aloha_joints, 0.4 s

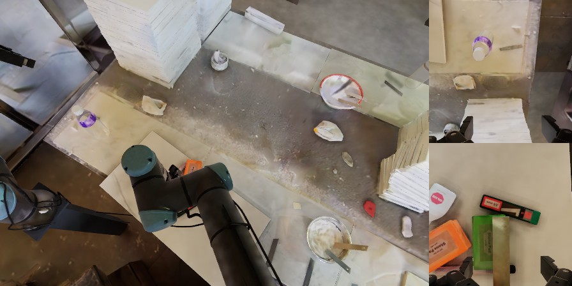R joints 142 -63 88 -114 -91 -28, 298 80 104, 0 -3 -100, -98 17 -1, 88. L joints 73 -126 112 -103 -82 -17, 379 562 413, 47 1 -88, -2 100 0, 87. Camera 226 -151 907, 36 20 -91, 49 -87 0
[1.271, -2.192, 1.947, -1.800, -1.425, -0.289, 1.00, 2.473, -1.097, 1.542, -1.988, -1.593, -0.492, 1.00]

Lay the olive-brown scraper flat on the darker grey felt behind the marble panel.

[1.271, -2.192, 1.947, -1.800, -1.425, -0.289, 1.00, 2.465, -1.087, 1.552, -2.034, -1.576, -0.512, 0.54]
